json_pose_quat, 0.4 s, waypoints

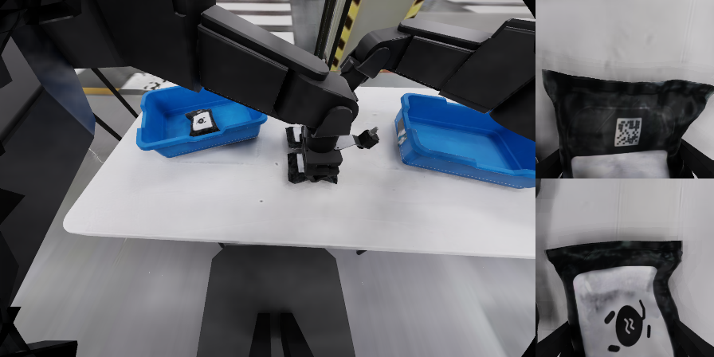R 637 -147 22, 0 40 -92, 100 2 0, 65. L 428 -85 19, 0 -9 -100, -100 0 0, 68. Base. Camera 216 28 331, 50 0 -87, 0 -100 0
{"right": {"position": [0.637, -0.147, 0.022], "rotation": [0.144, -0.686, -0.699, -0.143], "gripper": 0.065}, "left": {"position": [0.428, -0.085, 0.019], "rotation": [0.030, 0.705, -0.708, 0.031], "gripper": 0.068}, "base": [0.000, 0.000, 0.000]}

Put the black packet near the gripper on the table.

{"right": {"rotation": [0.144, -0.686, -0.698, -0.143], "gripper": 0.085}, "left": {"rotation": [0.030, 0.706, -0.707, 0.032], "gripper": 0.088}, "base": [0.000, 0.000, 0.001]}
